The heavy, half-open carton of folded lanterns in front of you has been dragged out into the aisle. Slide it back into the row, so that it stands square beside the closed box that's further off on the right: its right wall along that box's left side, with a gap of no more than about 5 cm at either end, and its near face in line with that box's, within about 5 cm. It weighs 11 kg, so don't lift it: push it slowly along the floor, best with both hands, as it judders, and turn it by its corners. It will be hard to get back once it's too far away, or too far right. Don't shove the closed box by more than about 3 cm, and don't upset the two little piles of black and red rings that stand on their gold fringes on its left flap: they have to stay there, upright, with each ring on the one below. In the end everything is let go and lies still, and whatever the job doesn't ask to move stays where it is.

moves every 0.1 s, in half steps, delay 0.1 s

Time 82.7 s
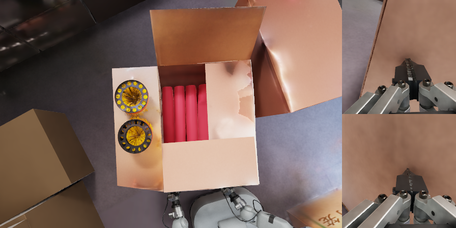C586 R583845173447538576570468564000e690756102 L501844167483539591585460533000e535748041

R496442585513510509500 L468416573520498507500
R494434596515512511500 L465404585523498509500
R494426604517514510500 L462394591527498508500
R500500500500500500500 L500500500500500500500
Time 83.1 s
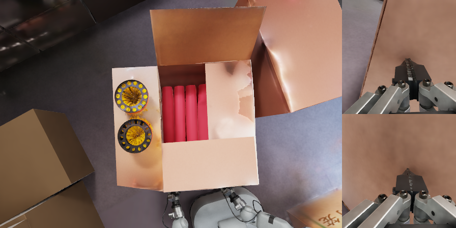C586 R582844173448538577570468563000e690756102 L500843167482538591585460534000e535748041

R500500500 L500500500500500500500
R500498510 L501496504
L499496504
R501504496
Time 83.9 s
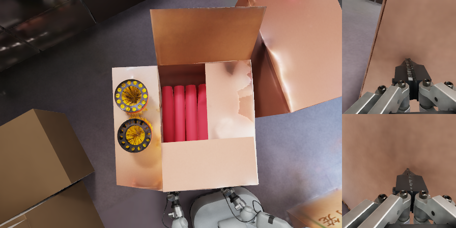C586 R583845171448538576570468564000e690756101 L500842168482537591585460533000e535748041

hold
R502502481 L500502484
R502506465 L502506467
R476492467 L501494461498504500500
R449472483500496500500 L500480467498508500500
R448464496 L496474482500508500500
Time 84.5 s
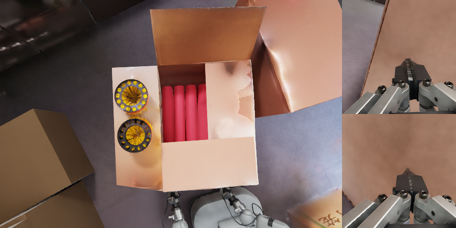C586 R579844166447538576569468565000e689756099 L501841162484537592586460531000e534746037

R449468500500494502500 L498476492500510500500
R442468499500494500500 L501474496498512500500
R449468502 L497478497498508500500
R447468500500494502500 L499478496500508500500
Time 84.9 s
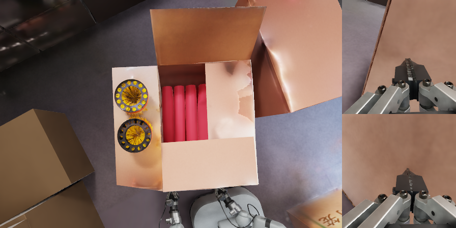C586 R568837165445538574567468567000e686757100 L500836162490537592588460525000e529743034

R442470499500492500500e482506519 L501476496500510500500
R451470503 L495480495498508500500
R449468500500496502500 L497478497498508500500
R444470497500496500500 L501474496498510500500
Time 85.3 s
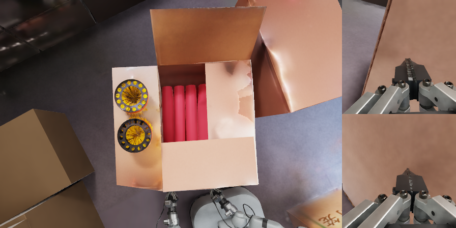C586 R559833164442539572564468569000e682759102 L500831162496537593589460520000e526740032

R449470500 L499480496500508500500
R450470506500494502500e479504524 L499480502500508500500
R445472509500492500500e475504533 L499478506498510500500
R449468512 L498478507499508502500e469480499
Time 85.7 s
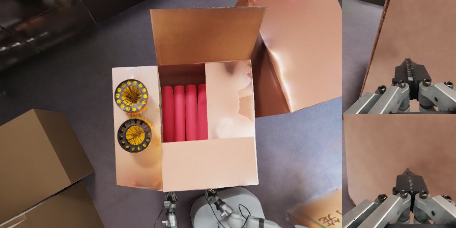C586 R548828165439538569562468572000e678760104 L500827162502538593590460515000e522737031

R473482517 L497488515e477492508
R495500524 L505500519
R501498529 L501496522
R502494526 L498490517
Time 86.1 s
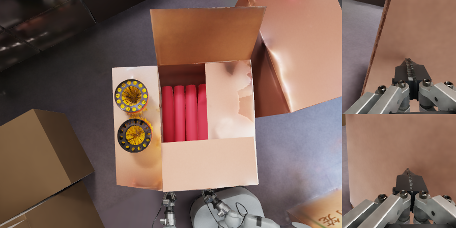C586 R544825168438537569561469572000e676760108 L499825166503538593591460514000e519736032

R503492522e504498526 L499488513
R503492522e505498528 L497484513
R504484532504502501500 L491472521506500501500
R505476546507506502500 L483458533511500504500
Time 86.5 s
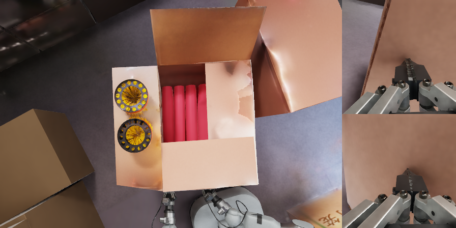C586 R545824170438538569561469573000e676760111 L499824167503539592591460514000e518736033

R507466562509510504500 L478442544515498505500
R508458578512512505500 L472428556518498506500
R507456583512512505500 L467424561518498506500
R505454589512514505500e488498536 L464420566520498506500
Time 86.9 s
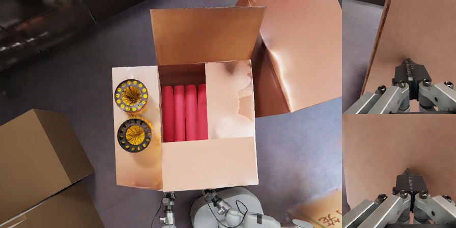C586 R545824169438538569561469573000e676760111 L499824167504539592591460513000e518736033

R500500500500500500500 L500500500500500500500
R500500500500500500500 L500500500
R509500510 L508502498
R506500509 L508502498
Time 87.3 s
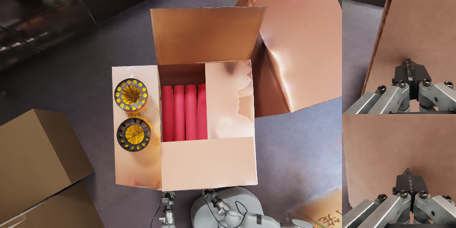C586 R545823171439537570563469571000e676760111 L498823168503538592591461513000e518736033

R504504501 L506502499
R502504501 L506502499
L506502499
L506502499
L506502499
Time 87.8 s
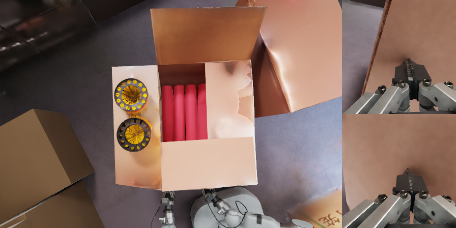C586 R545823170439537570563469571000e676760111 L498823168503538593591460513000e518736033

hold
hold
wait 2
R492504494 L500508492
R487510487500496498500 L501518485
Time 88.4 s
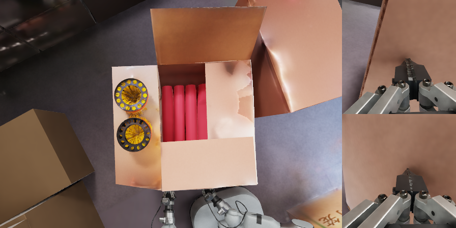C586 R545824170439537570563469571000e676760111 L499824168503538593591460513000e518736033

R488504495 L496512493
R496496509 L494496508
R500492516 L492482516
R502490518 L490478519
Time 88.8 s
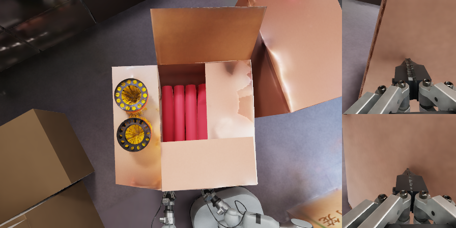C586 R544825170438538569561469573000e675760112 L499824168504538592591460513000e518736033

R505486528502504501500e499498521 L487470524504500501500
R506480542507508502500e495498524 L483460533511500504500
R507474554509508502500 L480446544515498505500
R510466569509510504500 L474432556517498504500
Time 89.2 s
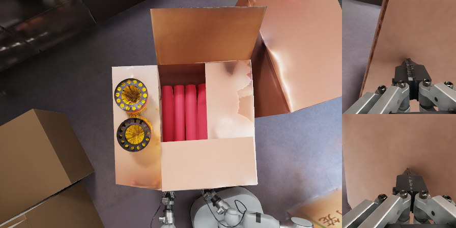C586 R544824171438538569561469573000e675760114 L499824168504538592591460512000e517736034

R506464579509512504500 L466424564517498504500e480502521
R502460588511514504500 L460414573520498506500
R500500500500500500500 L500500500500500500500
R500500500500500500500 L500500500500500500500
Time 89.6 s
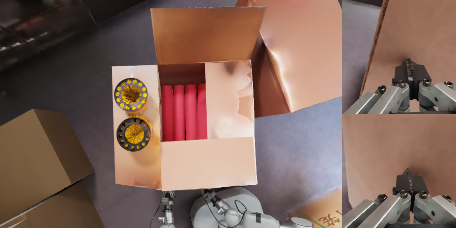C586 R544825170438538568561469573000e675760114 L498823168505538592591460512000e517736034

L500496500
R499500494
R499500496
hold
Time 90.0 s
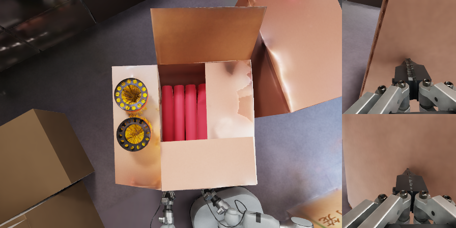C586 R544825170438538568561469573000e675760114 L498823168504537593591460512000e517736034

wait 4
R497500495 L501512494
R494502491502502500500 L501524485498498499500
R494498499 L497516495
R498498509 L494496508
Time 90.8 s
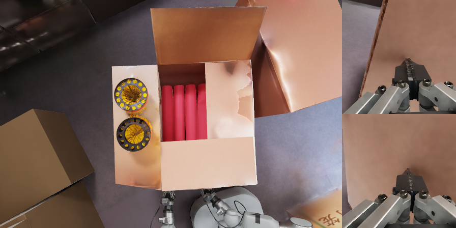C586 R543825169438538569562469572000e675760114 L498825167504538593591460512000e518736034

R502496518 L492484516
R503492522 L490480519
R505488532502504501500e501496522 L487472524505500503500
R508484541505506503500e498496525 L485460532511498504500
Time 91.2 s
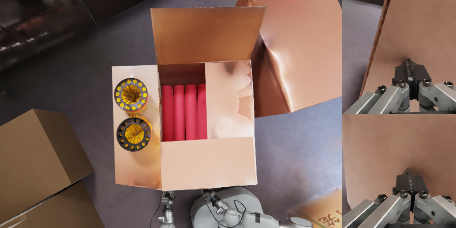C586 R543824171438538569562469572000e674760115 L498824168504539592591460513000e517736034

R509478553509506502500 L480444544514498505500
R512472569511510502500 L476430555518498506500
R508468578511512502500 L468422565518498506500
R504464587511514504500 L460414575520500506500e476502528
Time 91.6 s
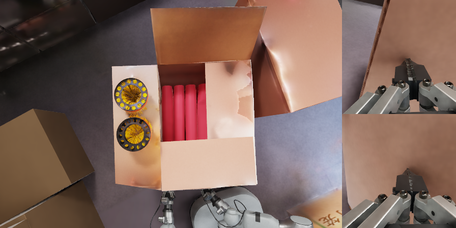C586 R543824171438538569562469572000e675759116 L498824168504539592591460513000e517736034

R506466585511514504500 L464416572520500506500e475502526
R500500500500500500500 L500500500500500500500
R500500500500500500500 L500500500500500500500
R503494530 L493480524
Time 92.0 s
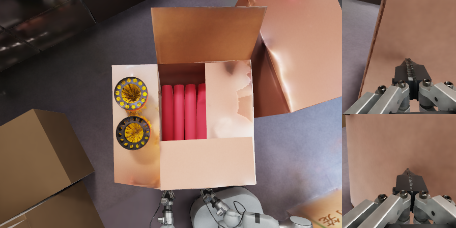C586 R542824169438538569561469573000e674760116 L498824167504539592591460513000e517736034

R500492527 L488482519
R499498506 L495496505
R499498506 L495496505
R494506499 L493508498
R488514493 L491522490499500502500
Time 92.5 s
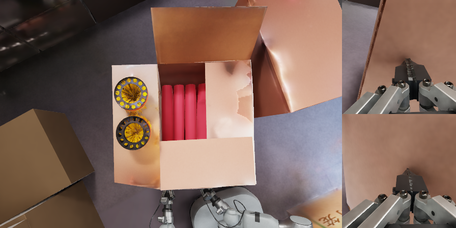C586 R542824171439537570563469571000e674760116 L497823169505537593591460511000e517736034

R492508500 L489514496
R502502508 L493498506
R503498514 L495486514
R505494519 L494482516
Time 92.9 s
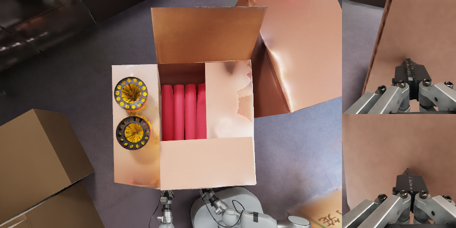C586 R541824171438537570562469572000e672760116 L496824169504538592591461512000e517737035

R505488532502502500500e504496524 L490470525506498501500
R509482547506506501500e498496525 L484456537511498504500
R510476561508508500500 L481440548515498505500
R514470575509512502500 L477426559517498504500
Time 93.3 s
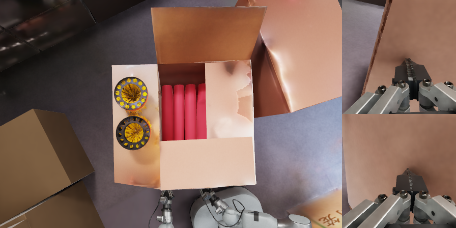C586 R541824171438538569562469572000e673759118 L496824169504539592591460512000e516736035

R510466584511514502500 L469418569520498506500
R506462595511516504500 L461410579522500505500
R512464592511514504500 L467412576522500505500e478502528
R500500500500500500500 L500500500500500500500
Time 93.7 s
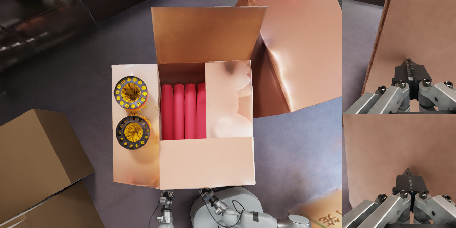C586 R541824171438538569562469572000e672760118 L495823170504538592591461513000e516736035

R500500500500500500500 L500500500500500500500
R506498509 L501490512
R502498510 L498490511
R502500508 L499496504
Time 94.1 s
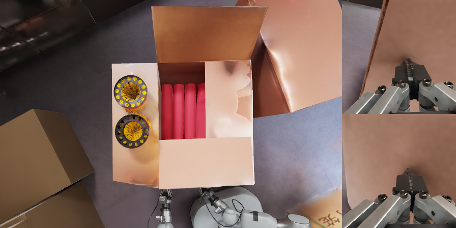C586 R541823172439537570562469572000e672760118 L494822171504537593591460512000e516736035

R502500508 L499496504
R502502489 L499498486
R503506470 L501502469
R523524468500502500500 L502528465498496500500
R545542473500504498500 L501548471498492500500
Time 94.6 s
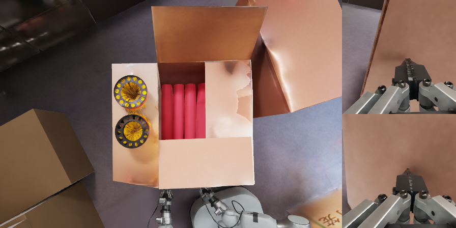C586 R541824170439536570563469571000e672760117 L494822168503536593591461512000e516736034

R540538488 L504538483498494499500
R540540495500502498500 L504540493498494499500
R546544501500504500500 L500548500500492500500
R544544502 L505544497498494499500
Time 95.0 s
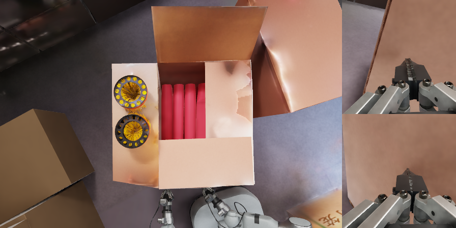C586 R550832167441536572565469569000e675760114 L495831165498536593590461517000e521740036

R541542500500504498500 L503544497498494499500
R546544503 L500550500498492500500
R541542500499504496500 L508542498498494499500
R544542502501504496500 L503542497498492500500
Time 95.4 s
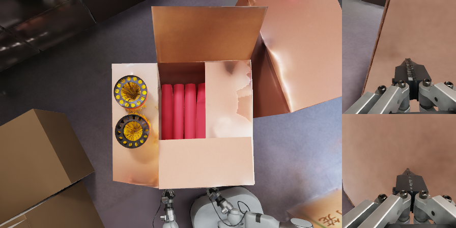C586 R558840168443537573567469567000e676760112 L496839165494537593589460522000e525745041

R546544501500504500500e500500502 L500550498500490500500e512522534
R539540501e501500504 L507544496498494499500e508516527
R540540503501502496500 L505546497496496501500
R547544505501506498500 L500550500500492500500
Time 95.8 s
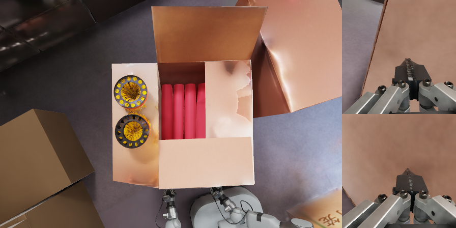C586 R565846168445537575568469566000e677759112 L495846165489537592588461526000e527748045

R539540501 L506542499500494498500
R540540503 L502544500498494499500
R544544510500504500500 L499550506498492500500
R540538511 L504542507498494499500
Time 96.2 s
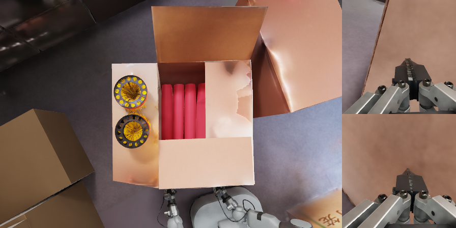C586 R573853168447536576570469564000e676760111 L495854166485537592587460530000e531752052

R518520516 L503522512
R502504524 L494506520
R501498529 L500494525
R504496526 L505488519
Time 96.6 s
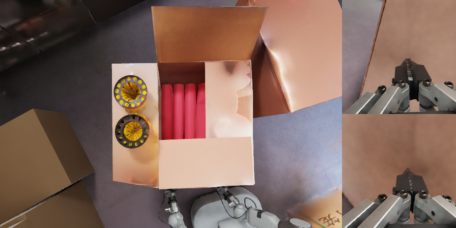C586 R576857172448537577571468563000e675760112 L495857170483538591586460532000e532754058

R509498520 L506484515
R509496520 L503486512
R512492534502504500500 L506476527504502501500e508502500
R519486553506510499500 L510466543511504502500e511506512
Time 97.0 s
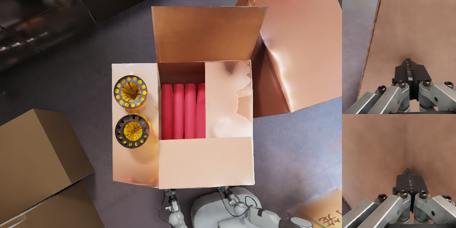C586 R576857174447538576570468564000e676760113 L496856171483539591586461533000e532754057

R524480568508512500500 L512454557515502501500
R531476585510514500500 L515442571517504502500
R539470602512516499500 L518428584519506502500
R544466617513520501500 L522416600523508501500
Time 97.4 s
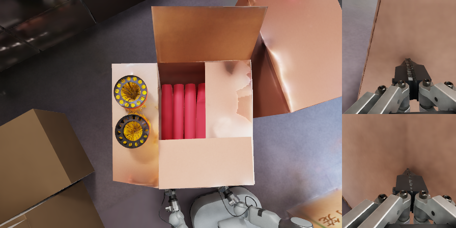C586 R576857174447538576570468564000e676760113 L496856171483538591586460533000e534754057

R546462625515520501500 L523412606525508502500
R550460632515522501500e500494545 L524406609525508502500
R550466630513520501500e503492547 L524410607523508503500
R553468635512518499500 L526410611523508503500
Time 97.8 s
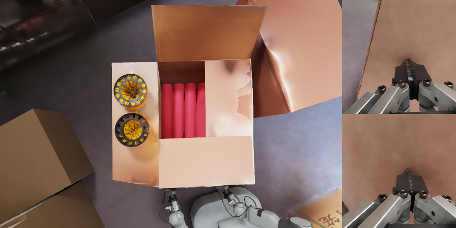C586 R576855175449536578572468562000e675760114 L496854172483537591585459533000e534754056

R552470633512518499500 L526414609523510503500
R552472632512518499500 L526416609523510503500
R552474632512516499500 L526416607523508503500
R552474632510516498500 L526416607523508503500
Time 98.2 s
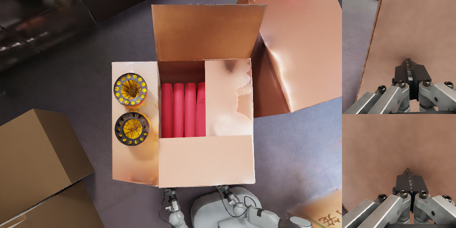C586 R576854175449535579572468561000e675760114 L496854173483536591585459532000e534754056

R552474632510516498500 L526418607521508503500
R552474632510516500500 L526418607521508503500
R552474632512516499500 L526418607523508503500
R551476630512516499500 L526418607523508503500
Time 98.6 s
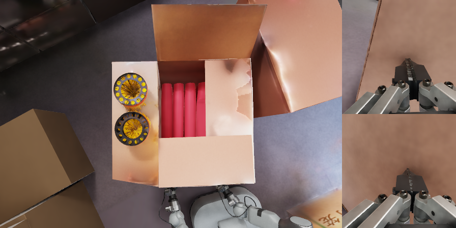C586 R576854175449535578572468562000e675760114 L496854173483536591585459532000e534754056

R551476630512518497500 L525418605521510503500
R552476632510518498500 L526418607521510503500
R552476632510518498500 L526418607521510503500e508510535
R552474632510518500500 L526418607523508501500e508510535
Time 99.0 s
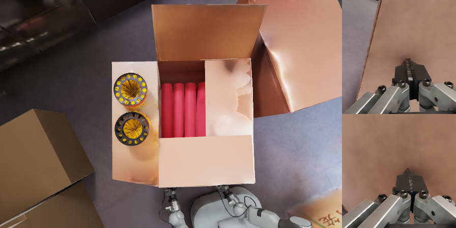C586 R576854175449535579572467561000e675760114 L496854173483537592586460532000e534754056

R552474632510516500500 L526418607523506501500
R500500500500500500500 L500500500500500500500
hold
R501496506 L501492506
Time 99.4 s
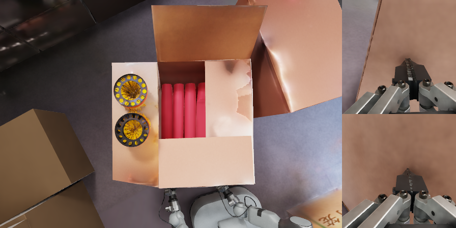C586 R577856174449537578571467562000e675760114 L496855171483537591585459533000e535755056

R496492511 L497496505
R498492511 L497498505
R498492511 L498496507
R496492511 L498496507
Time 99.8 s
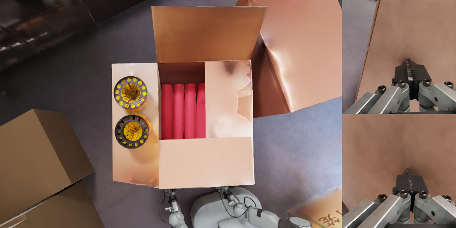C586 R577856174450536578572467561000e675760113 L496855171483536592586459531000e535755057

R496492511 L498496507
R499496494 L497500488
R498500476 L499504469
R517500475500498502500 L498508474500504500500
R536502479498494499500 L494510485496508499500
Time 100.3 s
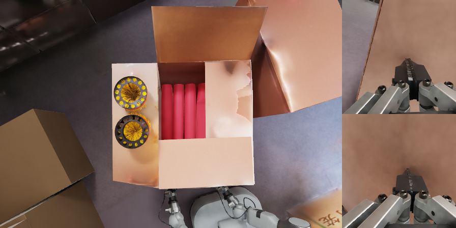C586 R577854172449534579573468561000e677759113 L497855168485535593586458530000e534754057

R561500490497494497500 L485502499496512501500
R563494489498494500500 L489498505499516502500
R544496485 L492504502498512500500
R538498487498494499500 L491506498496510501500
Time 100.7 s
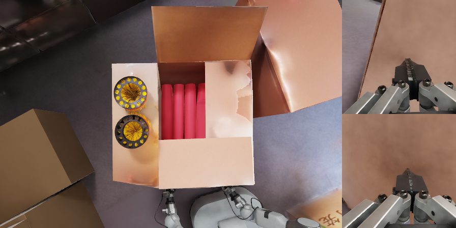C586 R589854171447535578571467563000e686757114 L495855169493536593589459522000e530754058

R534494486496494501500 L494504499496510501500
R541498490 L492502500498508500500
R530500489498496499500 L496502499498508500500
R520500489 L497504497498506500500
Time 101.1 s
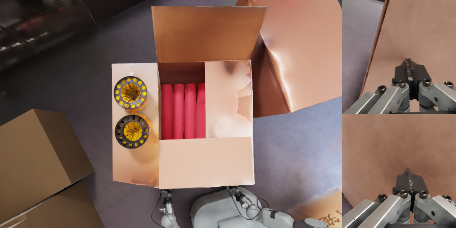C586 R595852170445536575569468565000e693754114 L494855169499536593590460517000e528753060

R519502493 L495504497
R514502490 L498504499498504500500
R514502490 L498502500
R516502490498496499500 L496502499498504500500
